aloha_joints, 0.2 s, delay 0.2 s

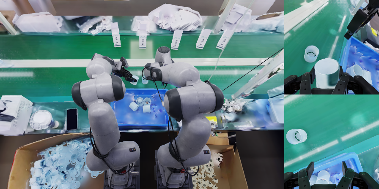R joints 2 14 5 -125 -2 137 32, 548 -100 150, -2 0 -100, -41 -91 1, 68. L joints 12 31 -4 -108 -52 113 104, 589 76 142, -6 -76 -64, -88 -26 39, 55. Camera -107 46 1220, 46 -2 -89, -2 -100 1
[0.203, 0.541, -0.069, -1.890, -0.903, 1.976, 1.821, 0.62, 0.042, 0.241, 0.083, -2.180, -0.028, 2.397, 0.562, 0.77]

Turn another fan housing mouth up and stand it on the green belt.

[0.321, 0.780, -0.136, -1.619, -0.985, 1.813, 2.069, 0.17, 0.146, 0.188, 0.092, -2.342, -0.029, 2.527, 0.951, 0.76]
